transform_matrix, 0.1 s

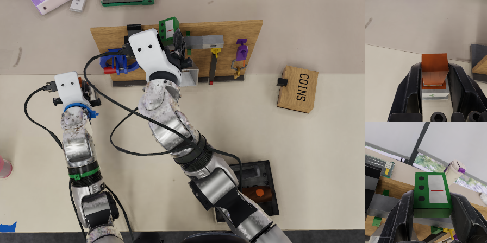R 441 58 310, 96 -7 -27, 6 -91 42, 34. L 429 285 95, 82 20 -54, 23 -97 -2, 24. Camera 72 33 959, 29 0 -96, 0 -100 0
right matrix: 0.277 0.055 0.959 0.441 0.414 -0.908 -0.067 0.058 0.867 0.416 -0.274 0.310; gripper: 0.034
left matrix: 0.531 0.230 0.815 0.429 0.112 -0.973 0.202 0.285 0.840 -0.015 -0.543 0.095; gripper: 0.024

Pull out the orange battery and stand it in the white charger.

right matrix: 0.275 0.055 0.960 0.441 0.415 -0.907 -0.067 0.058 0.868 0.417 -0.272 0.310; gripper: 0.000
left matrix: 0.533 0.230 0.814 0.430 0.110 -0.973 0.202 0.285 0.839 -0.018 -0.544 0.084; gripper: 0.000
